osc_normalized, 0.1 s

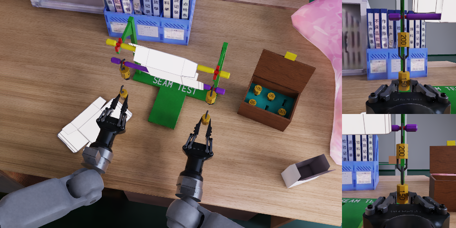R 537 -16 78, 100 -4 0, -4 -100 1, 23. L 561 250 79, 100 -10 -1, -10 -100 0, 23. Camera 92 -6 1163, 38 8 -92, 21 -98 0

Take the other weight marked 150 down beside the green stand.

[-0.027, -0.031, -0.011, -0.024, 0.071, 0.046, 0.75, -0.028, -0.033, -0.020, -0.004, 0.108, 0.016, 0.76]
